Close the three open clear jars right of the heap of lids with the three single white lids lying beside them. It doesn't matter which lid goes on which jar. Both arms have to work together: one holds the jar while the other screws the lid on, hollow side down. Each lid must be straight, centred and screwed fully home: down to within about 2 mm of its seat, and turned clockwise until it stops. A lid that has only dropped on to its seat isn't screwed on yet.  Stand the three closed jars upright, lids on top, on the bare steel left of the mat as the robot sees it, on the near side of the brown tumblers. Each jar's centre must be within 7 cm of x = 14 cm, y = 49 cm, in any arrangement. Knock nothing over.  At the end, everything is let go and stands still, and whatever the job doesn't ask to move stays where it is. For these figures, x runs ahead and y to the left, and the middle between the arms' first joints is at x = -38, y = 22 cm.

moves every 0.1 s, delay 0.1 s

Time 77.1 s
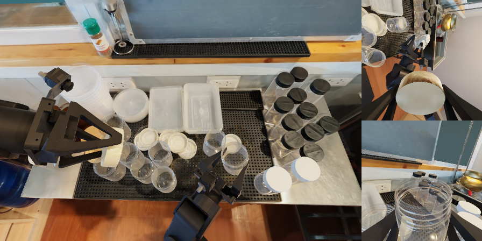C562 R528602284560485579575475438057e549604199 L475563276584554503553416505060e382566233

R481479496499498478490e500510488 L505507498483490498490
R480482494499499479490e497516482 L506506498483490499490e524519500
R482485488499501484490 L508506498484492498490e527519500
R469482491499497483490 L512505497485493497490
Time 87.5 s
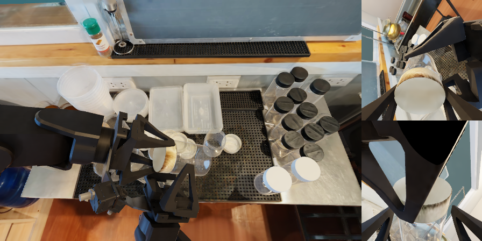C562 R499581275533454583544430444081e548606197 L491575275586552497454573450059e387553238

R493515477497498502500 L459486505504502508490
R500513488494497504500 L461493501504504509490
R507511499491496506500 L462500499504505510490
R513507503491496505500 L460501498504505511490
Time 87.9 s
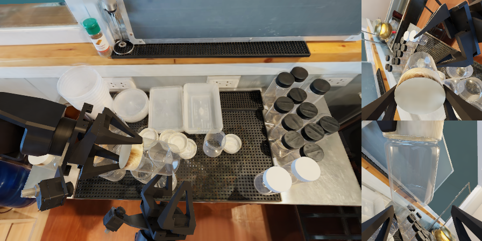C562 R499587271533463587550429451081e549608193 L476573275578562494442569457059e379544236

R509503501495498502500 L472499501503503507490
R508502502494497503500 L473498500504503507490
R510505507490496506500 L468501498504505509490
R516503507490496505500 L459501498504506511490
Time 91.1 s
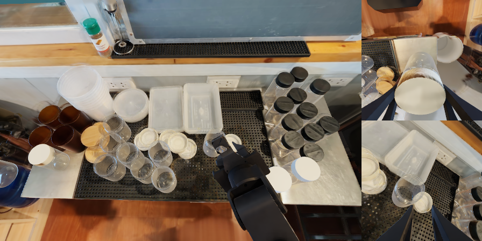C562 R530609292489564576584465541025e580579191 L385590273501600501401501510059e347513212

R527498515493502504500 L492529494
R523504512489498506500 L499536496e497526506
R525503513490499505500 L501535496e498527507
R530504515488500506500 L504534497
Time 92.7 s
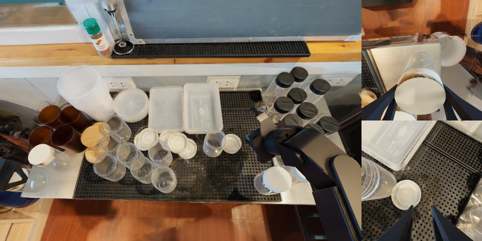C562 R547621303470584546584500554025e574571205 L386618271499600499401499511059e348530218

R495498502 L503505502
R495498502 L503505502
R495499502 L502505502
R496499501 L502505501
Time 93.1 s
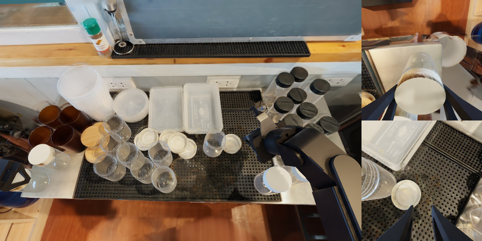C562 R546621303470583546584500554025e574571206 L386620271499600499401499511059e349531218

R496499501 L501503502
R498499500 L502502501
L502501501
L502501501
L502501501
L501501501
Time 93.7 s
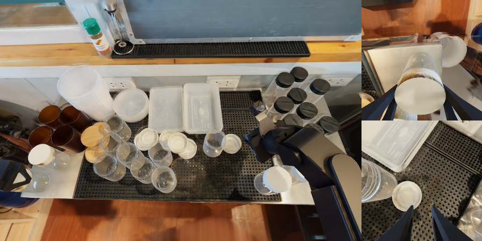C562 R546621303470583546584500555025e574571206 L386621272499600499401500510059e349532218

hold
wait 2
R497509503
R493519505
R495518503
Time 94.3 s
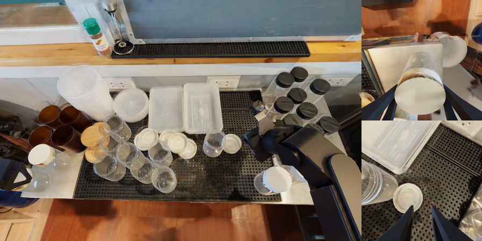C562 R544623305469582547583500555025e573571207 L386621272500600499400500510059e349532218

R498518502
R503518503
R504517501
R501513501
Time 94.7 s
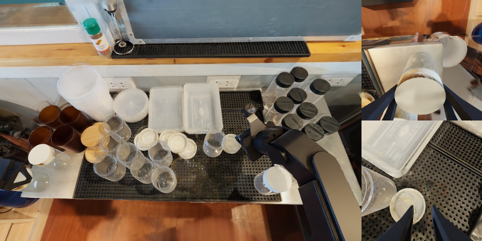C562 R542629306468583546583501555025e570573209 L386621272500600499400500510059e349532218

R502511502
R502513502
R502510502
R502508502
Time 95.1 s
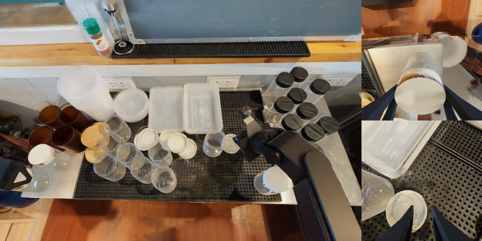C562 R541632307468583546583501555025e568573211 L386621272500600499400500510059e349532218

R503508502
R503509501
R502509501
R503506500
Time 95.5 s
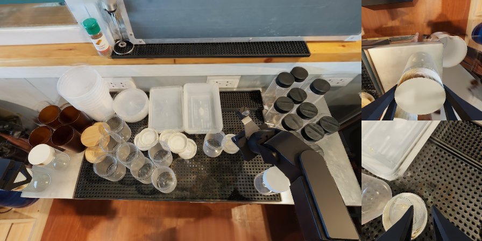C562 R541634307468583547583501555025e566574212 L386621272500600499400500510059e349532218

R503503500
R504502500
R503502500
R504502500
R503502500
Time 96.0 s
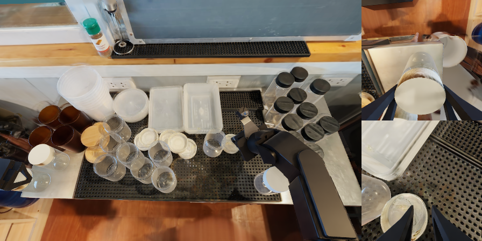C562 R541635307469583546584501555025e566574212 L386621272500600499400500510059e349532218

R502501500
hold
hold
R500500500500500500474 L501500500500500500527
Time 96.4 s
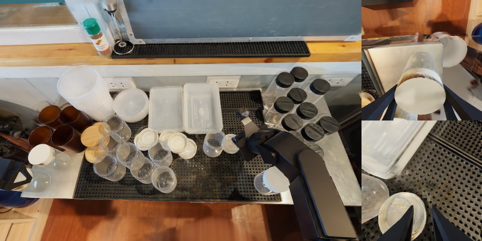C562 R542635307469583546584500555026e566574212 L386621272500600499400500510059e349532219

R500500500500500500474 L501500500500500500527
R500500500500500500487 L501499500500500500521
L499495503
L499495503
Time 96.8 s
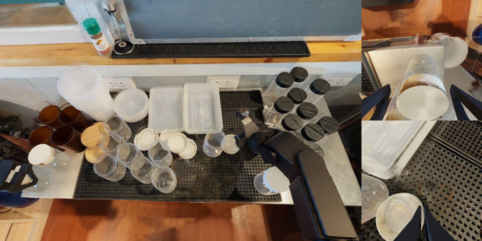C562 R542635308469583546584500555004e566574212 L387622271500600498401500510085e349532219

L499496502
L499498501
L498495501
L498492501
R502497500 L499482502
R504493501 L500473502
R510480504 L505464501500499497500
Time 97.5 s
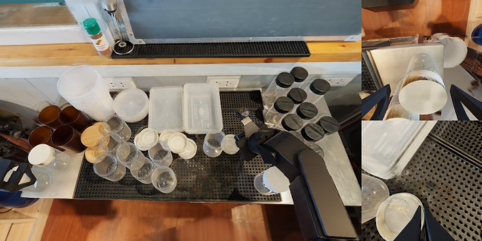C562 R541635307469583546583500555004e566573213 L388617272499600498401500511085e349530218

R516468507 L508461499498496494500
R519460510 L513467500498494492500
R526459509502503501496 L516475501498494490500
R529461507501504501496 L517481499496494490500
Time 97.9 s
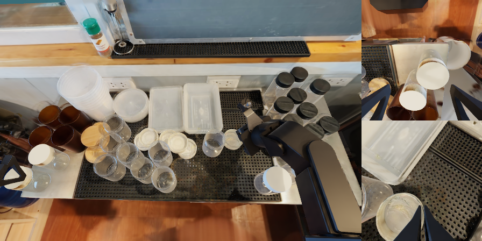C562 R543624310468584545582500557004e567568214 L393606271511599493401511503085e348526217

R526461505501503501496 L517482499496493490500
R522459505501502502496 L519481500496492490500
R520462505502502502496 L516483501497493491500
R509468499502503508496 L519481502496493489500
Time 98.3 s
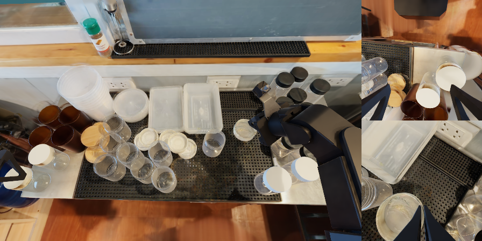C562 R548611312468583545582501557004e569563214 L400599269525596488403524492085e347525216

R497474490500502513496 L525478500494491486500
R485482483500500516496 L528475502494490486500
R476490480500499519496 L530477500493490486500
R473494477500499519496 L530483500493490486500
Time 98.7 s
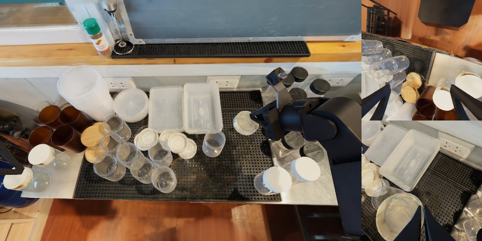C562 R541602308449574545580521556004e572566210 L411588268546587483413542475085e347526216

R474491477500499519496e506529479 L529486499493491486500
R475488477500498518496e505527479 L528491499493491485500
R473486480501499520496 L529493500494490485500
R470488479501499520496 L528496499493490486500
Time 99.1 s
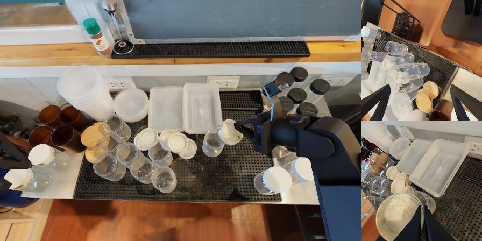C562 R530599301431558543571542556004e573576203 L423583267566573483428556458085e347531217

R470489478500498520496 L529496498492491486500
R469490477500498519496 L529495499492491485500
R466488479500498520496 L528496499493490485500
R463488477500497520496 L527497499493490486500
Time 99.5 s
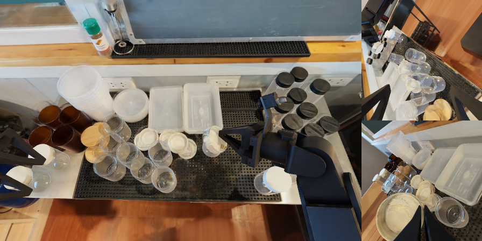C562 R520595294419540543559559556004e572583198 L434580266581558486445563445085e347539217

R465489478500498520496 L528497497493491486500
R466487477500498521496 L530495496492491485500
R467488477500498521496e483531484 L530496495493491485500
R466488477500498520496e480532485 L530497495493492485500
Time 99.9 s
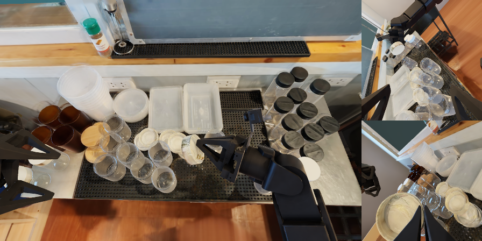C562 R505591286410513541537574557004e567595192 L446577266593536496472565429085e348551217

R466487478500498522496 L530496493492492485500
R468487477500498521496 L532496493493492486500
R470488478500499520496 L531496491494493486500
R469488477500498521496 L534498493495496489500
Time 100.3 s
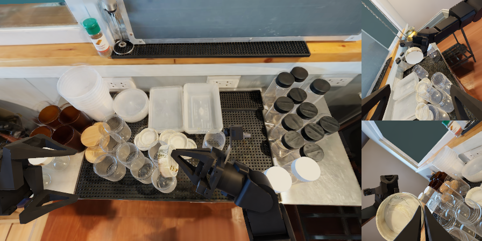C562 R493587280409490540516581556004e560604188 L456574266598518506493561421085e350560216

R472488479500498520496 L533501494496498494500
R482492486500499513496 L524499496498500496500
R487493489500499509496 L519501496
R490493491500500508496 L516504499
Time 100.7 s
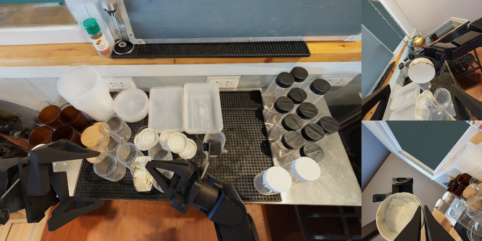C562 R482584274412471538498583556004e551612185 L467574265599510508501558419085e356566219

R487494490499500508496 L518504499
R489496490499499507496 L515505500e512511505
R492496492500499506496 L511507502e510510503
R496498495500500504496e491506495 L506505502
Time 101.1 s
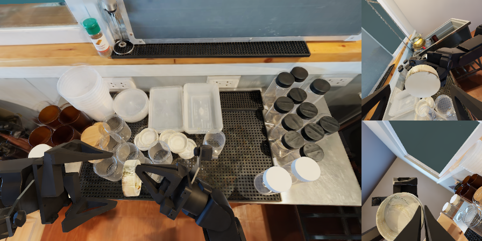C562 R478582272415464538491582556004e546615184 L473574264599509507501559419085e359568221

R496499495 L504504502
R496498496 L504503502
R496498496500500501496 L506503502
R495498496 L508503501
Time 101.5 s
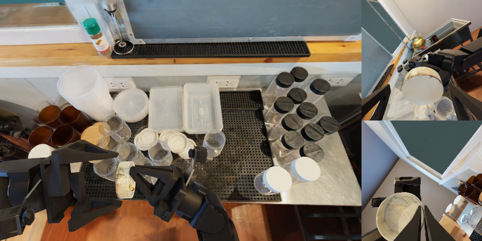C562 R475581271416461538488582556004e544616183 L475574264599509507500558419085e361570222

R494499496 L506504502
R497500496 L504504502
R499500497 L501503502
R501501497 L500503501
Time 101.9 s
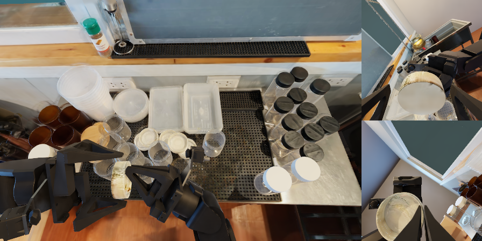C562 R474580271416461538487582556004e543617183 L476574265599509507501558419085e363570222

R501501498 L500503501
R501501498 L500503501
R501501497 L501503501
R500500498 L501502500
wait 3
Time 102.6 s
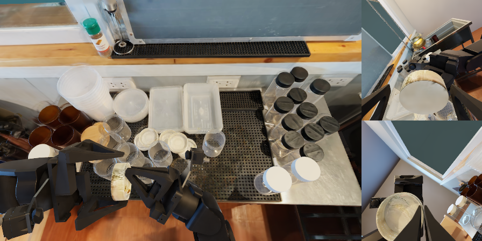C562 R474581270416461538487582556004e543617183 L476575265599509508501558418085e363570222

hold
L500500500500500500460
L500500500500500500460
L500500500500500500474
L499499501500499500486
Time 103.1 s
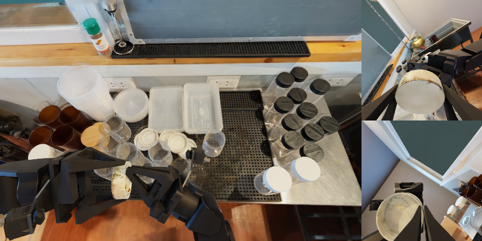C562 R474580271417460539487582556004e543617183 L477575264599510507500558418060e363571222

L500499501500499500486
L499499501500500500486
R500500499500500501523
R500500500500500501523
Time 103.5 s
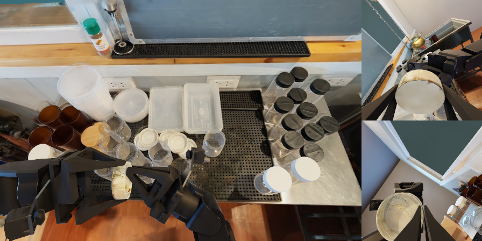C562 R474580271417460539487582556006e543617183 L477575264599510507501558418060e363571222

R500500500500500501518
hold
hold
hold
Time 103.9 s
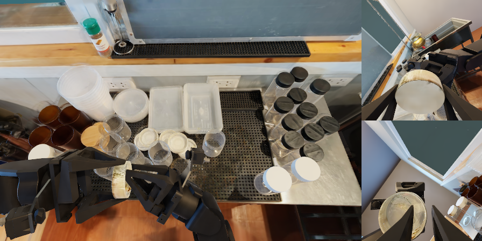C562 R474580270417460538487581557025e542617182 L477576265599510508501558418060e363571222

hold
R507505497
R514508494
R525514491499501498500 L498499500498499500490
R535516491500503497500 L496498500495498500490
R534513495500504496500 L497497499496499500490
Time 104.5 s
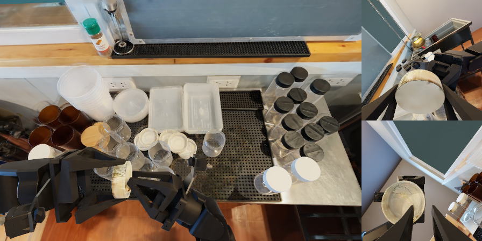C562 R479584266417460538487581557025e545618179 L477575265599510509502554416060e363570222

R527511501502506493500 L492495499492497501490
R524508505504509490500 L487494498486495502490
R527511509505512486500 L485493498486495502490
R527511509505513485500 L487492498485495501490
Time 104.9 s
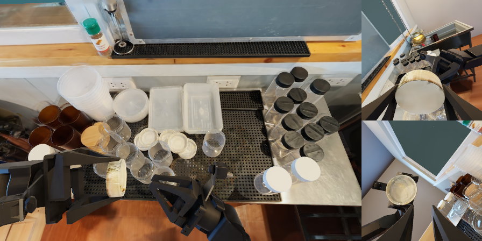C562 R486589267417467544500580560025e550617174 L474574265598513512506540409060e361570221

R525508510505513485500 L493493499484495501490
R523506510506512485500 L497494500484495502490
R524506510506512485500 L500495501485495502490
R525507510505512486500 L502493501485496502490
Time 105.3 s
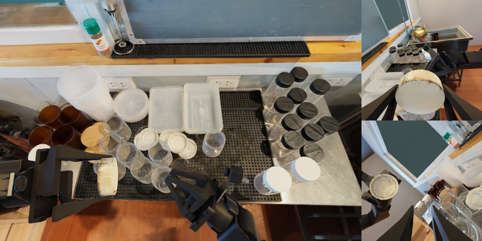C562 R494594272421482558530572563025e554615171 L471572267597520517515512402060e359569220

R524507509505512486500e506498492 L503494500484496502490
R524507509506513485500e505499492 L504494500485496502490e505501503
R524505510506513486540 L505494499485497502490e505502503
R522505509506512486540 L507490499484496499490
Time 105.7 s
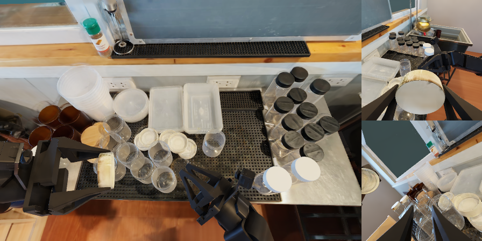C562 R502598276430492571554559560039e555615169 L470571269594528519523488403060e359568221

R524505509506512486534 L509492498484496500490
R525506509505512486514 L508492498485497501490
R524506509505512485505 L508490499485497501490
R523506509506512485500 L508487500485496500490
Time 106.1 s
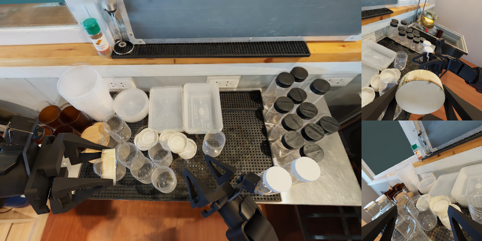C562 R509602280442500582574542552071e556615167 L471572271592536519532463413060e361568222

R523505508506512486500 L508487499485497500490
R524506509505512486500 L508488499485497500490
R523506509505512486500 L508488501486496501490
R523505509505512486500 L507488500485496501490
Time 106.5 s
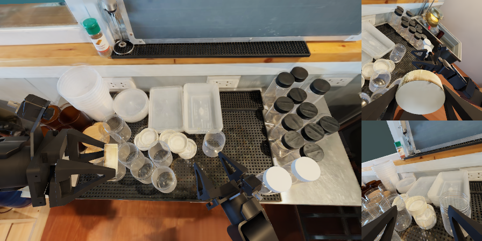C562 R516606284456504589587525542071e556615166 L472571272590541517539446426060e364566224

R514502504503507492500 L507489498492499500490e509501505
R511503504503505493500 L506490499494499500490e509502505
R513503505504507491500 L506493500490497499490
R513505506503507492500 L506494499490498500490
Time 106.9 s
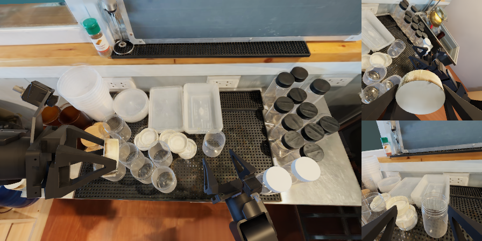C562 R523607286469504595595508531071e556615166 L473568273588545514544434439060e367565227

R510505505502505493500 L506493500488498500490
R509506504501505494500 L505490503486496500490
R504504503500503497500 L504490504492497500490
R500502501 L505491503491498500490
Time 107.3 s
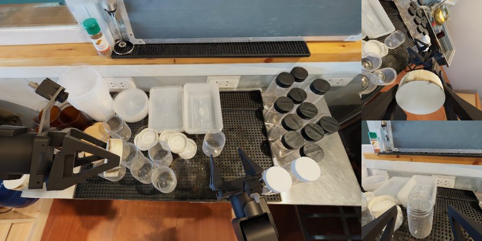C562 R527608288476503597597500524071e556615166 L474567274587548510547425454060e370564229

R499502501 L505493503485496501490
L506490505485495501490
L506487504486496501490e518500509
L504490504489497500490e517504506
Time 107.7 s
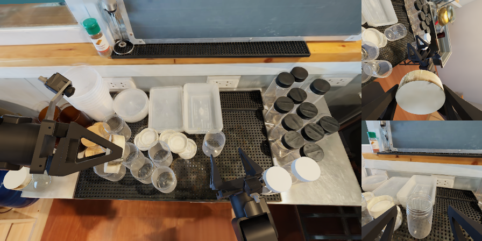C562 R526608288476503597597501524071e556616166 L474567275584554504553419476060e373563231

L507492503492497498490
L504498500496499500490
L502498500
L503498499
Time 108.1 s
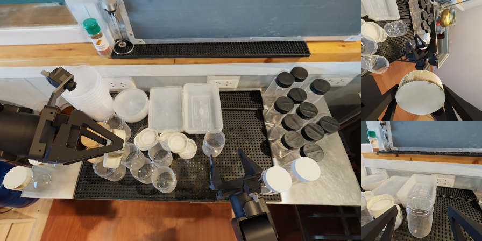C562 R526609288476504597597501524071e556616166 L475565276585553503553417483060e376563232

L503498498
L503498499
L503498498
L503498498
L502498499
hold
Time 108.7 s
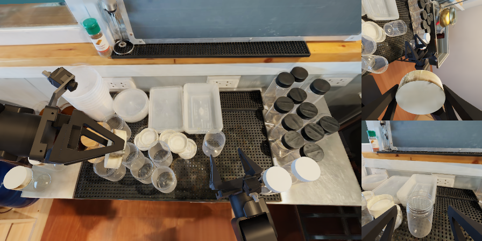C562 R526609288476504597597501524071e556616166 L475565276585553503553417483060e377563232

hold
hold
hold
hold
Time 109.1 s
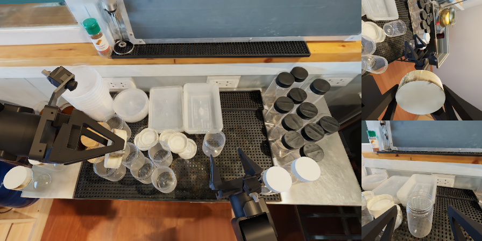C562 R526609288476504597597501524071e556616167 L476565276585553503553417483060e377563232

hold
R497505505
R495511510
R492518516
R489518519
R491517518
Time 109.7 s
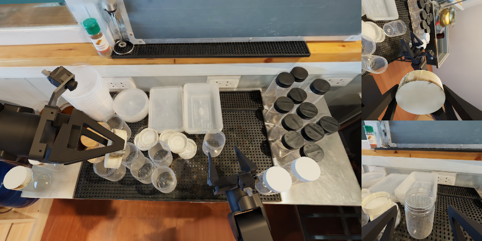C562 R524615292476504597597500524071e554616170 L476565276585553503553417483060e377563232

R494515515
R496513514
R496510513
R495506510
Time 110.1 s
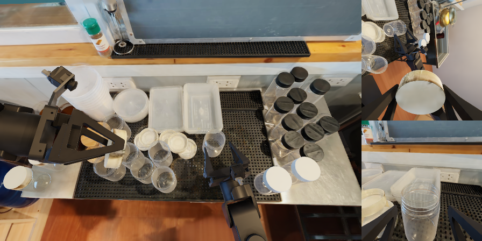C562 R523620297476504597597501524071e552616174 L476565276585553503553417483060e377563232

R496505508
R496504508
R496504508
R495503508
